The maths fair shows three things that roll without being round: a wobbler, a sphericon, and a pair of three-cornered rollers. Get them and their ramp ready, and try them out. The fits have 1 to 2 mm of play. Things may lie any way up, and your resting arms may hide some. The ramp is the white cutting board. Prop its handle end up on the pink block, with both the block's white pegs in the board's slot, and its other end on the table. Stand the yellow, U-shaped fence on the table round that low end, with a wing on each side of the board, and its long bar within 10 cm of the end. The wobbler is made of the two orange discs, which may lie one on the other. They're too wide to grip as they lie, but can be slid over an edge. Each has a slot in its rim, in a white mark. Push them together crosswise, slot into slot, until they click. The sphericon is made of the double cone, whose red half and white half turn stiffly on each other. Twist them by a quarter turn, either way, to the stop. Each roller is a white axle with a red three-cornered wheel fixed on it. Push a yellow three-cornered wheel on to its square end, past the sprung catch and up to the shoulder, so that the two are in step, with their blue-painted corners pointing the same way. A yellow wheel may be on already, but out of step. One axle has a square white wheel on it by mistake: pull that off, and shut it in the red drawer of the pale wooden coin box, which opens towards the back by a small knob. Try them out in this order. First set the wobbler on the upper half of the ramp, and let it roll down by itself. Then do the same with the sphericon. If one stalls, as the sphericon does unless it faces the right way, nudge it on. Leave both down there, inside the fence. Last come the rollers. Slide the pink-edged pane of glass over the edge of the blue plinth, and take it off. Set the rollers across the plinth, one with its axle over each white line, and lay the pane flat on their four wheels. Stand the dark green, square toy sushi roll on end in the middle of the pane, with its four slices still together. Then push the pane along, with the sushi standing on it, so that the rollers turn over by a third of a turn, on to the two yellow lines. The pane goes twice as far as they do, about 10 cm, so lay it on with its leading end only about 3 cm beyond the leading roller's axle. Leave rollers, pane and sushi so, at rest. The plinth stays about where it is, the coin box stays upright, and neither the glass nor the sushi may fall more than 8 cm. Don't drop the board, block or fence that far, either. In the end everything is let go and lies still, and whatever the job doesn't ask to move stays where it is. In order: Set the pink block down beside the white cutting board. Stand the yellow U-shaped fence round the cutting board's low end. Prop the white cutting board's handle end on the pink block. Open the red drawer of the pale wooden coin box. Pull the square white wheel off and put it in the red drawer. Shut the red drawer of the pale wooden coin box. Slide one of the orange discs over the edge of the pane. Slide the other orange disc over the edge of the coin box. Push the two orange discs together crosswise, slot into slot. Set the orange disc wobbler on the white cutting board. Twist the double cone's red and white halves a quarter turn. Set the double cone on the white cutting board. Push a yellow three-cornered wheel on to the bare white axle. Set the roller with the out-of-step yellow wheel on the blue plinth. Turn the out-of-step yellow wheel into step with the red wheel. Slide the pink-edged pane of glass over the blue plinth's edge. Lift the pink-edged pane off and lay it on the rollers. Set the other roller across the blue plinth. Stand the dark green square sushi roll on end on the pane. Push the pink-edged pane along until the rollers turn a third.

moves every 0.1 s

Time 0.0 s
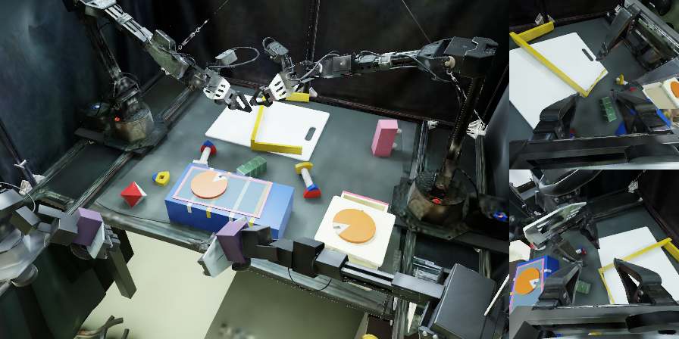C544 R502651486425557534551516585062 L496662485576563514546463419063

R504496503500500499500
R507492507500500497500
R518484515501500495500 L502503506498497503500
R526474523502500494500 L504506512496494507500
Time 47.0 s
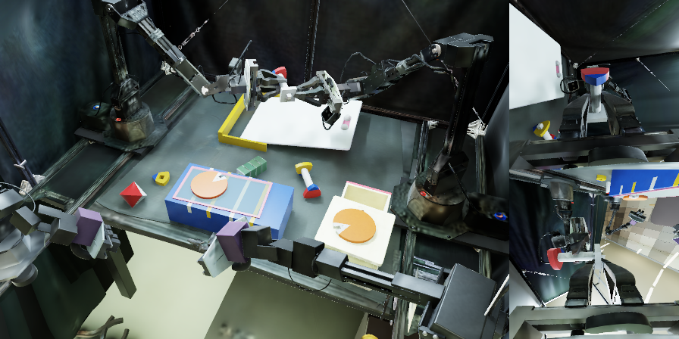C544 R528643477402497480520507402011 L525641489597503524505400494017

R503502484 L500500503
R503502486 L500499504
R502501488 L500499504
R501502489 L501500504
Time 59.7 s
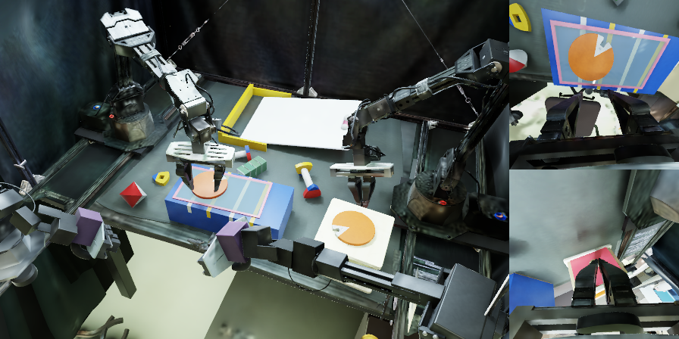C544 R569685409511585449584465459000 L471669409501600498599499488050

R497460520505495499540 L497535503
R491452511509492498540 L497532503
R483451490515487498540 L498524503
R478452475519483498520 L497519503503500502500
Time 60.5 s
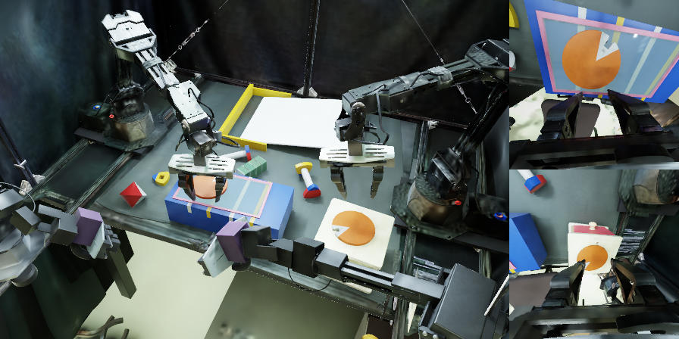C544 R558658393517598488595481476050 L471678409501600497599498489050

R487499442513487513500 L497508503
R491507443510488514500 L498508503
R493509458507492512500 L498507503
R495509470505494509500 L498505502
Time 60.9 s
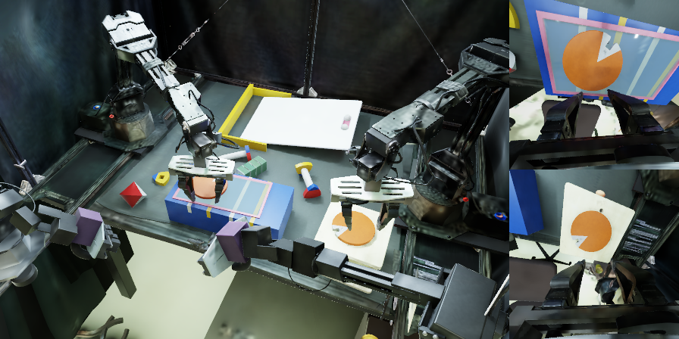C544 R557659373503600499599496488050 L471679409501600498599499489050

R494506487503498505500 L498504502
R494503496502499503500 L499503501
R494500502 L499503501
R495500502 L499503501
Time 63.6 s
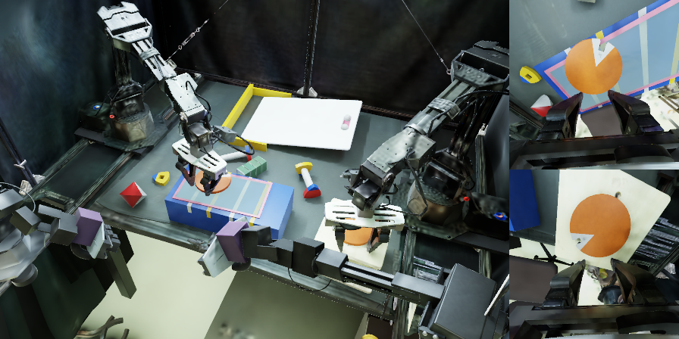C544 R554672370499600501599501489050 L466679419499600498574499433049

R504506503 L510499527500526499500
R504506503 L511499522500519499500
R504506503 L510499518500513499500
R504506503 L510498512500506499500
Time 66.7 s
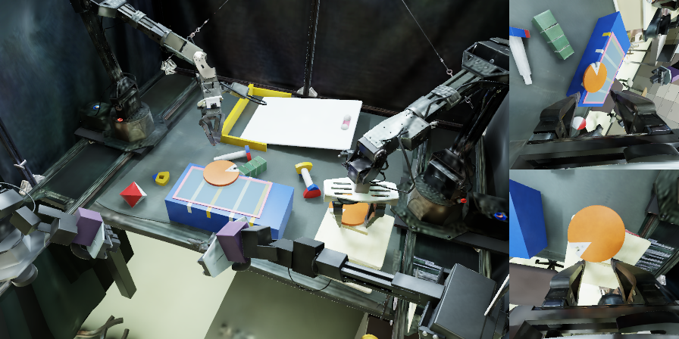C544 R556672387500600501599500489050 L475664448522573435523432431062

R503500502 L505500506473504492500
R503500502 L505504504471505492500
R503500502 L504508502470506492500
R502500501 L503512499469506492500
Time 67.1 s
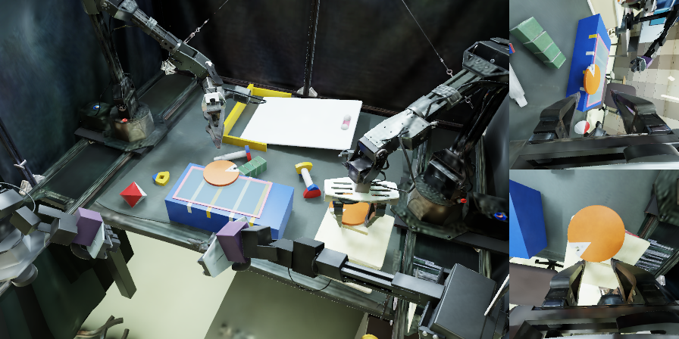C544 R556672387500600501599501489050 L476667451522547415506412453062

L502515497469506491500
L500513494475504494500
L500510494481502496500
L499504494489501498500
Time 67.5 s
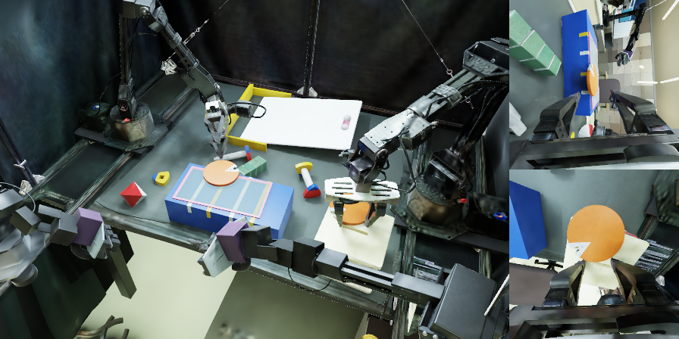C544 R556672387500600501599500490050 L476673451520522404495403476062

L500500495494500500500
L500498497497500501500
L500498497
L500498497
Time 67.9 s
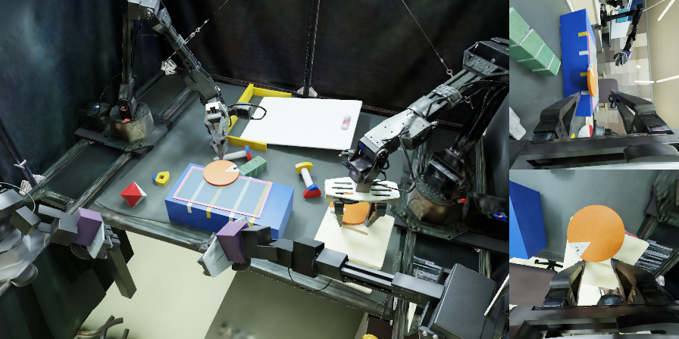C544 R556672387500600501599500490050 L476673450519520404495402478062

L500498497
L500498497
L499499497
L499500498
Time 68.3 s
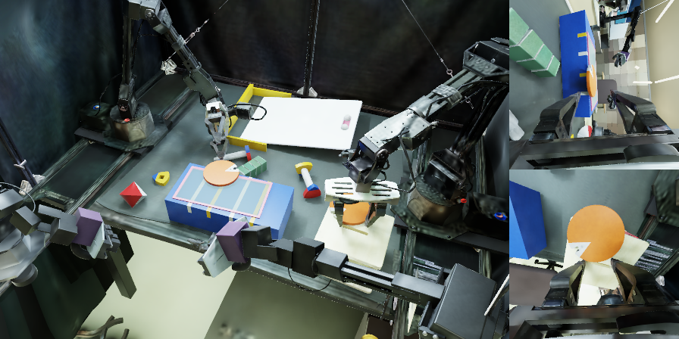C544 R556672387500600502599500490050 L477672450520519404496402480062

L499500498
L498500498
L499500499
hold
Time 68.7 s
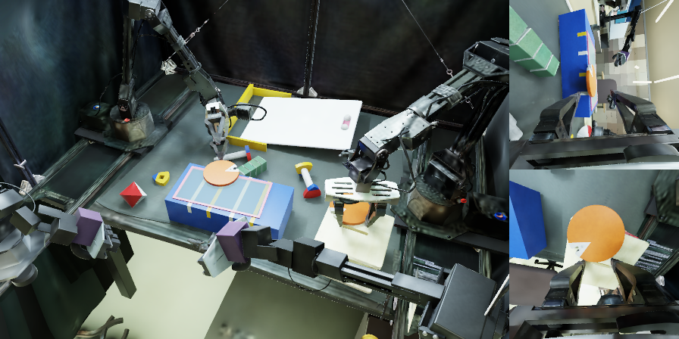C544 R556672387500600502599500490050 L476672450520519404496402480062

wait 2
R500500499 L499499497
R499499496 L498499493500499500500
R500494493 L499499486
R499488489 L500499480
R500475492499498498500 L502500478
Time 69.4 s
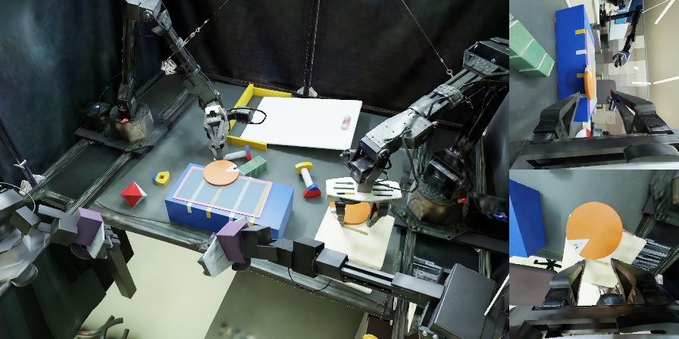C544 R557670386501600502599499490050 L476672445520518404497402481062

R500465497499495496500 L503501479
R506467510495489490500 L504502483
R511474521492483484500 L506502485
R515488528486481481500 L507501490
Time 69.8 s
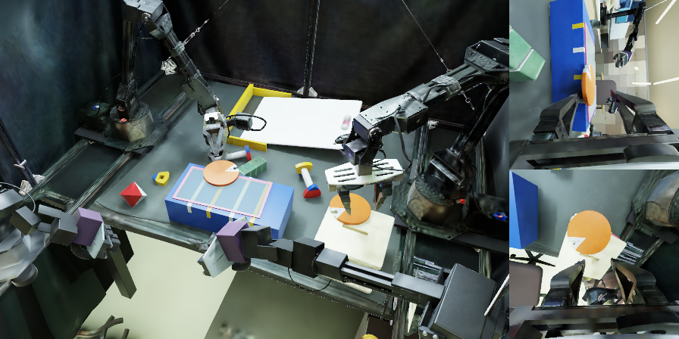C544 R560662390516599498598484509050 L476673439520519404498402481062

R519498529481480480500 L506500493
R522505524475481482482 L505499497
R525508520472482484482 L504499499
R525508514468485489490 L505498500
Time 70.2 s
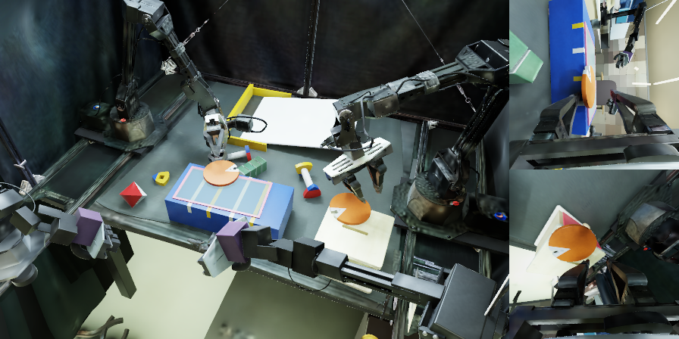C544 R568663399539589477587473541034 L476674438520519404498402481062

R523506510466487492500 L504499499
R519502506464490498500 L504499499
R517500503463493502500 L503499499
R513498500463496507500
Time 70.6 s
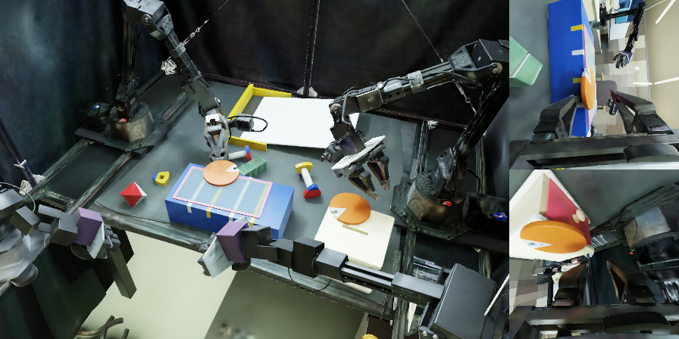C544 R575664402545572448578495562033 L477673438520519404497402480062

R509496499463499511500
R505495498464502515500
R501493498466504518500
R498492499469507522500
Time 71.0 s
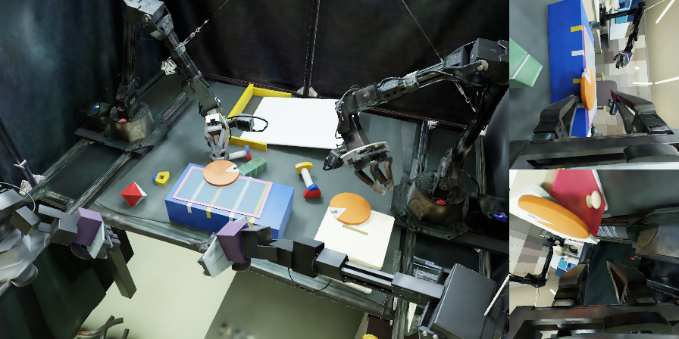C544 R577663402533552421574537556033 L477673437520519404496402480062

R495491500470509524500
R492491501473511526500
R490491503476513528500
R488491505479516530500
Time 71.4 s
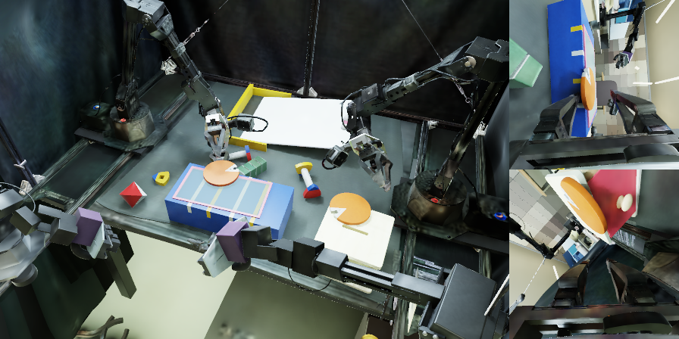C544 R575660404509532405559575530033 L477673437520519404496402480062

R487491507482518531500
R486492510485519531500
R486494512488520532500
R486501515491522530500
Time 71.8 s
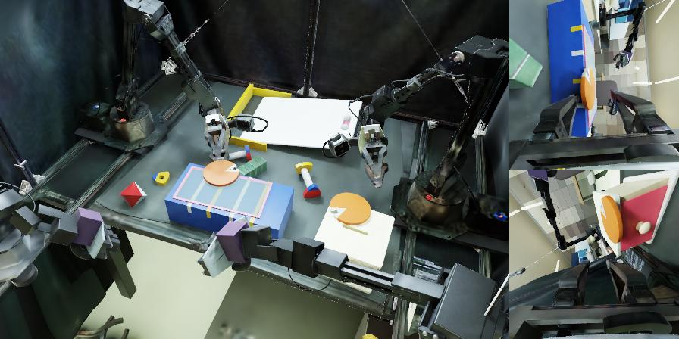C544 R571658407479513403528596507033 L477673437520519404496402480062

R486506516493522529500
R489521513496518521500
R492535510497514515500
R495534505498508507500
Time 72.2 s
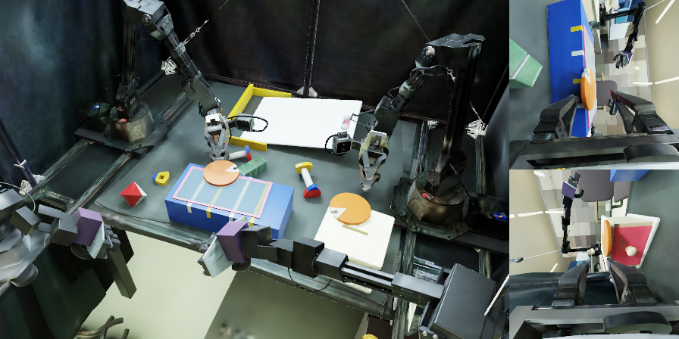C544 R568666412459502409502600501033 L477673437520519404496402480062

R498529501498504502500
R499516499
R499506499
hold
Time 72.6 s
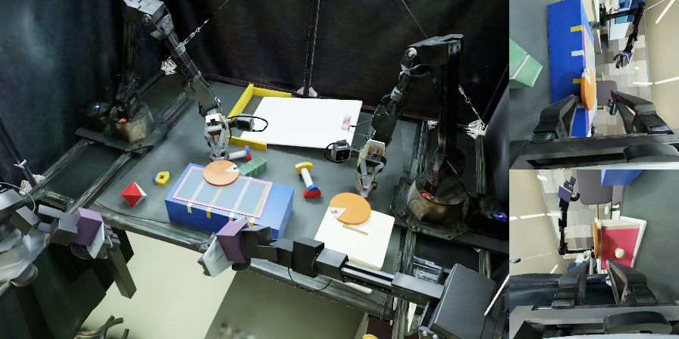C544 R567672412457501410502600500033 L477673437520519404496402480062

hold
hold
R498499495 L500499501500499500460
R496499491 L500499501500499500460
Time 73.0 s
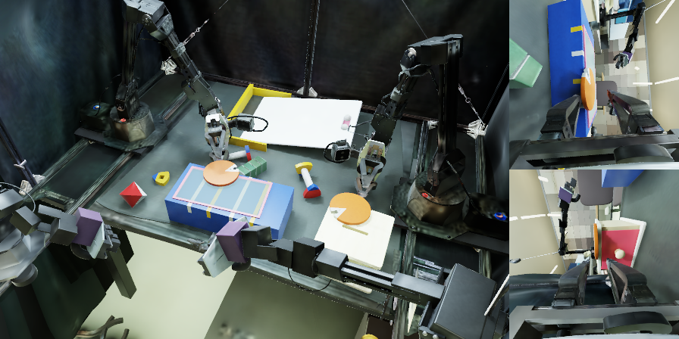C544 R567672412456500410501600499033 L478673437521519404496402480040

R494499486 L500500501500500500460
R494499483 L499500500500500500470
R494499484 L499500500500500500484
R495499488 L499500500500500500494
